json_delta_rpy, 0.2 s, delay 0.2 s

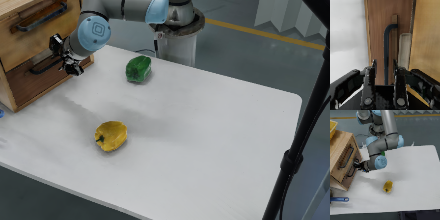R 576 125 133, 13 -69 -71, 13 -70 70, 36. Camera 895 1075 929, -42 -54 -73, -79 61 0

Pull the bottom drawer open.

{"arm": {"position": {"x": 0.9, "y": -3.1, "z": -3.1}}}
